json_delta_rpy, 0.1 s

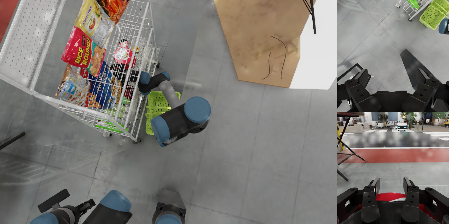R 616 -485 -368, 96 1 -27, 0 -100 -1, 42. L 330 246 296, 0 0 -100, -68 -74 0, 85. Camera 61 18 1297, 5 -20 -98, -97 -25 0

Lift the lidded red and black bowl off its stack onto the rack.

{"right": {"position": {"x": -0.3, "y": 0.0, "z": -0.9}}}
